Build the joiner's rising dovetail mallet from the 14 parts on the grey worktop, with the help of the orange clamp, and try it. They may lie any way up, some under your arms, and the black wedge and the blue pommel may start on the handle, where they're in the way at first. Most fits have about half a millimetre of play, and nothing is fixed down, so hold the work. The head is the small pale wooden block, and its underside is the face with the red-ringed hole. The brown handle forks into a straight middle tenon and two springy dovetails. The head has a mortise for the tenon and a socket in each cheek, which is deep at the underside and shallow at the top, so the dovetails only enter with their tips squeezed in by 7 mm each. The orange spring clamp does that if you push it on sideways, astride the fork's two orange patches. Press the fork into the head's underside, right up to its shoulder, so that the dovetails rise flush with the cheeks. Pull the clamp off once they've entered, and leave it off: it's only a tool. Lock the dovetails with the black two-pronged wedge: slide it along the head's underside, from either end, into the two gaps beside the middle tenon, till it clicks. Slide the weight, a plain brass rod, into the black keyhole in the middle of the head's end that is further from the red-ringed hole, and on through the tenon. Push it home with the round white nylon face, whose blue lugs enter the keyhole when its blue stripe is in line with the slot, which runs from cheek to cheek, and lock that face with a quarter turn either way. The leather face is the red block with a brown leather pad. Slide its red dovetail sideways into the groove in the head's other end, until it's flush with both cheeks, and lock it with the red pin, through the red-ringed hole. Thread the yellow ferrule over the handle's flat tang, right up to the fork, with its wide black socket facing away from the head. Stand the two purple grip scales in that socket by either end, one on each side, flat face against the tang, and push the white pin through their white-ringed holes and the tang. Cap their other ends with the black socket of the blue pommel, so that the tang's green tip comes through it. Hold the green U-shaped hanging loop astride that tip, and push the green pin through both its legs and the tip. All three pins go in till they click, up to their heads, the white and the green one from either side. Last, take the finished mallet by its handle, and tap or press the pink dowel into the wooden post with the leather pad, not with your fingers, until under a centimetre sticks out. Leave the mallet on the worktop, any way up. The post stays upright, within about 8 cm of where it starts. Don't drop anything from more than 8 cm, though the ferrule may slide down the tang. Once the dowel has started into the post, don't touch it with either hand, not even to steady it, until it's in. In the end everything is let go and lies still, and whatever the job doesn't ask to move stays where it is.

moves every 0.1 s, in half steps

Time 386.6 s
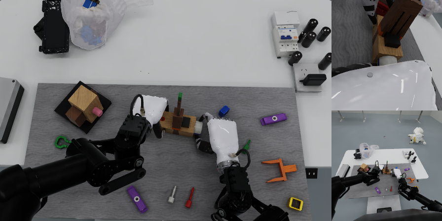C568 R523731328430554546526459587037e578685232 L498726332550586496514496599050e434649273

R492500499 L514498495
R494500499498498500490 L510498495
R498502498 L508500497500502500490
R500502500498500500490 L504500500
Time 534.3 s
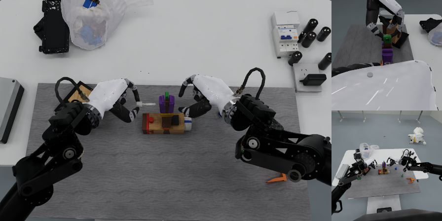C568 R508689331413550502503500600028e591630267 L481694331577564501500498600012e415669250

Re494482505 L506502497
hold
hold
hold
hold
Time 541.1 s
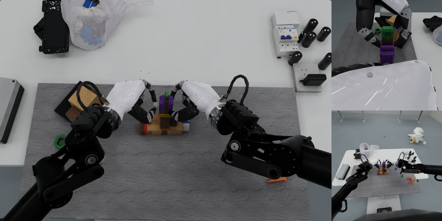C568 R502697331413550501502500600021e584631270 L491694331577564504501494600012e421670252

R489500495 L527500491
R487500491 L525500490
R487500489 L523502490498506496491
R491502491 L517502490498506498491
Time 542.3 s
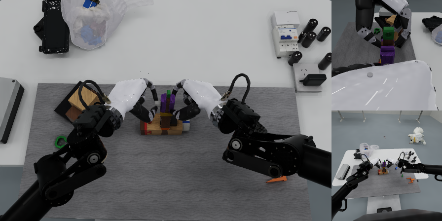C568 R503697332413550502502500600021e584631270 L492694332577564504500494600012e421669253

R502506498 L498508498
R502506498 L498508498
R502506498 L498508498
R502506498 L498508498
R502506498 L498508498
R502504498 L498508498
R502504498 L498508498
R502504498 L498508498
R502504498 L498508498
R502504498 L498508498
R502504498 L498508498
R502504498500500500516 L498508498498500502514
R502504498500500500516 L498508498498500502511
R502506498500500498513 L498508498498500502508
L494504503
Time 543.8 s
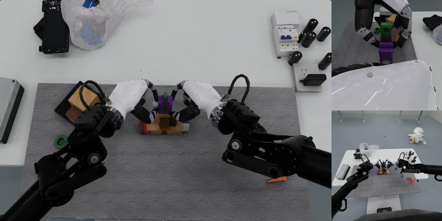C568 R503698331414550501502500600028e584631270 L493694331577564503501494600015e421669253

L496504502
L496504500
hold
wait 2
R522480502 L482478500
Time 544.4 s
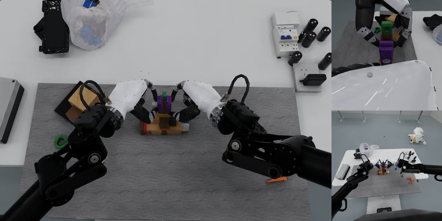C568 R504697331414551501501500600028e585630270 L491693331576565503500494600015e422670252

R542460500 L464456499
R555456505502498498496 L457454492502500500500
R553462505503496494500 L460464484504502500500
R535478505504498496500 L469476491e483500490
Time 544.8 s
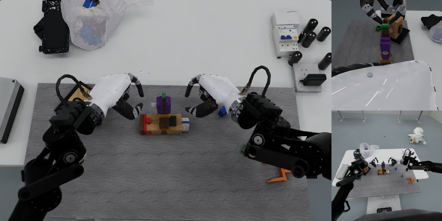C568 R513690332415553501500499600028e591625266 L483685331576565505500492600015e423674247

R525498506505492489500 L455496490511502507500
R526514504506486481500 L440506483519502512500
R529512509508488481500 L430512480519500514500
R527516508508488481500 L430518478519502514500
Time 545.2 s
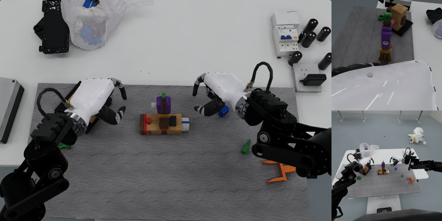C568 R519692333422563497491494599028e591623266 L472684328571569513503479598015e414674240

R525520508508486479500 L428522477521502514500
R521520508506488481500 L433524476517502514500
R519520506508488483500 L435526474517502514500
R521522506508486481500 L431524474522502516500e457484432
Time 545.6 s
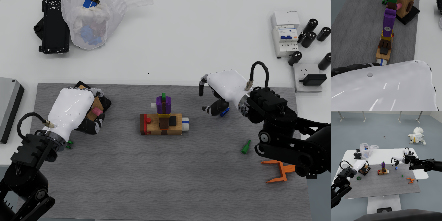C568 R523696335433574494480490598028e590622266 L459687324564573523508464593015e403671228

R519522506506488481500 L437524476515502515500e464484439
R517520508508486481500 L439524474515502515500
R519524506508484479500 L433522474522502516500
R518522504506488481500 L439524476517502514500
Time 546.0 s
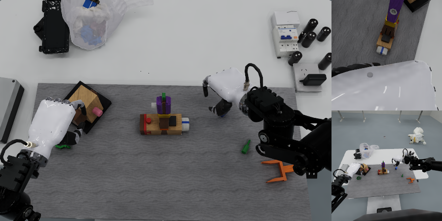C568 R528701336445583493469488594028e588621268 L447691320557575533514451586015e397667216

R519524506506486479500 L437528474515502515500e462458459
R523528508510482475500 L433524474520502516500e460452464
R517520506506488483500 L448520481511502513500
R517522506506488483500 L479512490
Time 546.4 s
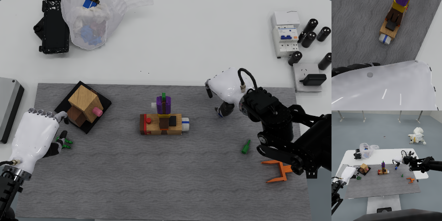C568 R532705338458591493458488590028e586622269 L437694316551576540519444581015e391661210

R523528510510482475500 L496502498
R525534508509480471500
R525534510509480471500 Le485482511
R515520507506488483500 Le483478514
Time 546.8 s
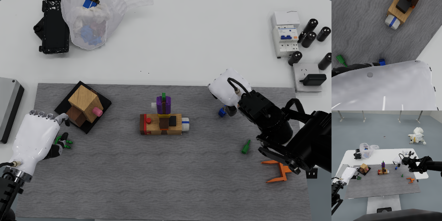C568 R537711340477597495445491583028e582622271 L437695316552576540519444581015e390659211

R513518505505490486500 L494492505
R516520504506488483500
R516522504506488483500
R508514501503494490500
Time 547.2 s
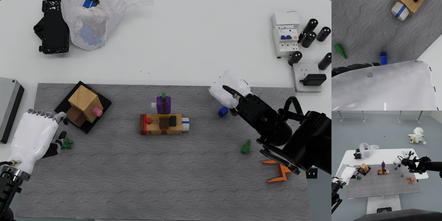C568 R540714341488599498438494578028e580623272 L437695316551576540519444581015e389658212

R506512501501494492500 Le487480513
R508512503503494492500 Le485480513
R508512501503494492500 L494496503
R506512501501494492500
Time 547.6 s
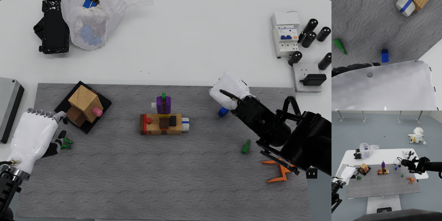C568 R542716342494600500434496575028e579624272 L437694316551576541519444580015e388656213

R506510501501496492500
R506510501501496494500
R508510501501494494500 Le491486511
R506508499502496496500 Le491484513
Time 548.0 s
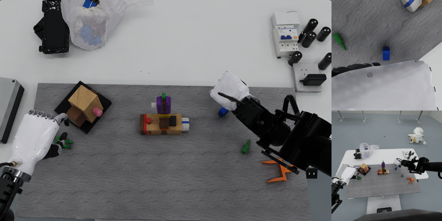C568 R543718343499600501431498573028e578625273 L437695316552576540519444581015e387655214

R500504498 L496496504
R498504498
R498504498
hold
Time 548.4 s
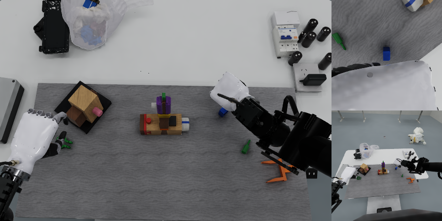C568 R543718342499600502431498573028e578625273 L437694316551576540519444581015e386654214

hold
hold
hold
hold
R500516500
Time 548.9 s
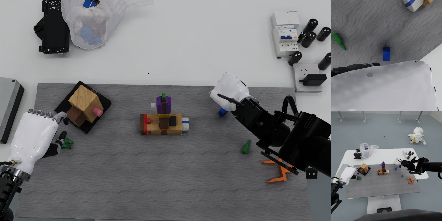C568 R543719342499600502431498573028e578625273 L437694316551576540519444581015e386654215

R500528500
R500532498
R500526500
R500520500
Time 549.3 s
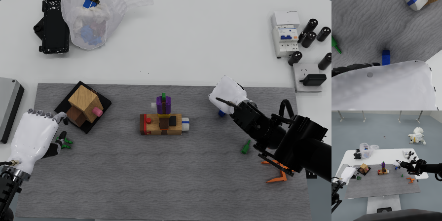C568 R543724342499600502431498573028e576630273 L437695316551576540519444581015e386654215

R500516498
R500514498
R502516500
R502516500
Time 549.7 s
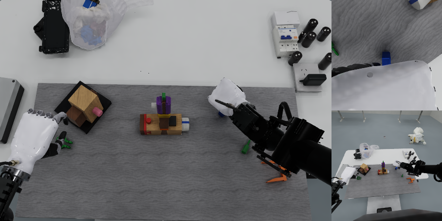C568 R543727342499600502431498573028e576632273 L437695316551576540519444581015e386654215

R500512500
R500506500500500498474
R500502500500500500474
R502502498500500500487
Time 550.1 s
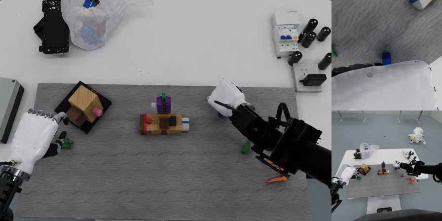C568 R543728343499600502431498573016e575633273 L437695316551576540519444581015e386654215

R502502498500500500487
R502502498500500500487
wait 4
R502474500 L526484496491504489522
R500446500 L550470493482508478522
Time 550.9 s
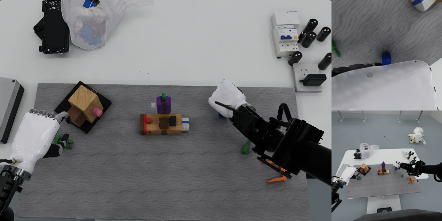C568 R543726341500600501431499572017e577631273 L440693315556575535517448584029e386654215

R494424499505496508490 L556460495486510475512
R487422487506492518490 L550464495488510479500
R489432487506492518490 L542472496488508483500
R486434483510490521490 L544468496488508481500
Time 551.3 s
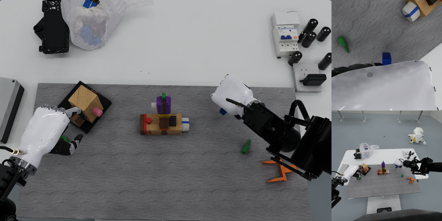C568 R542713338489599504428490568017e584621270 L449687314569568524514455588033e386653218

R482432476510488525490 L550464493486510477500
R488448481508494519490 L540470496490508483500
R484448481510492521490 L540470496490508483500
R479440474512488525490 L550468493484510477500
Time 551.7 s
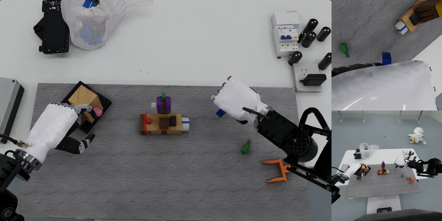C568 R538703333474596508426474562017e592617265 L458682313579559513513463592033e387654222

R486450481510492519490 L540472496488508483500
R486448479510492519490 L540470498490506483500
R479438472512490523490 L546468494486508479500
R484448477512492519490 L542470494490508483500
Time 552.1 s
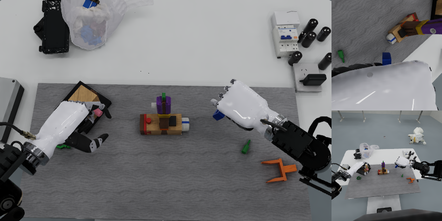C568 R535693327460591512426460554017e599615259 L466677312587549504513470595033e388656226

R484448477512492519490 L540470496490508483500
R481440470514490523490 L546468496486508479500
R483444473512492519490e537514462 L540470498488506483500
R484446475512494519490e537518462 L540470496490506483500
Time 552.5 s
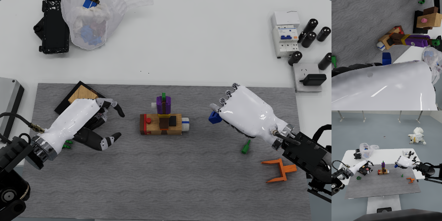C568 R531683321447583516429446546017e605615253 L474672310593538495514477596033e391658230

R481442470514492521490 L544468494488508479500
R481446472512492519490 L540472494488508481500
R481444472514492519490 L540472496488508483500
R479440470516492521490e525520468 L544470496486508481500
